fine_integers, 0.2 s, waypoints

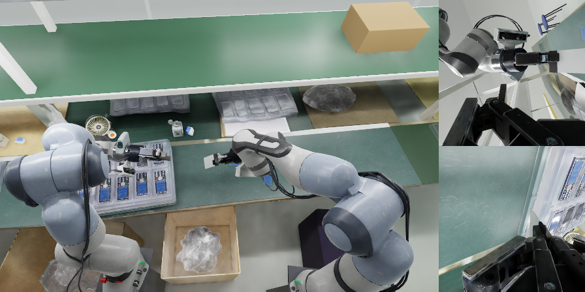R 438 67 196, 2 70 -71, -38 66 65, 4. L 404 265 261, 1 -100 0, 34 0 -94, 82. Camera -99 19 1221, 52 3 -85, 11 -99 3
43840,6710,19588,-5286,27076,11095,400,40433,26478,26066,3423,20314,-20317,8162

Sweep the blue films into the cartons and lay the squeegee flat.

42465,8631,22645,-5038,25311,13958,0,40417,26461,26060,3420,20316,-20319,8100
